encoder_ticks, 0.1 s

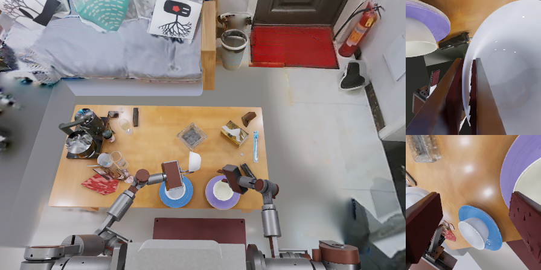R joints 104 -91 -90 -70 37 62 40, 471 -129 166, 39 56 -73, -64 -41 -65, 55. L joints -96 -95 114 -66 -70 42 -77, 497 44 160, 32 -86 -40, 94 24 24, 5. Camera 42 -49 1547, 44 2 -90, 1 -100 -2
3234,1008,1019,1251,2471,2757,2508,55,957,965,3340,1292,1256,2528,1173,5

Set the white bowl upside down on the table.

3272,998,1071,1391,2650,2704,2393,60,961,969,3344,1293,1227,2519,1173,0
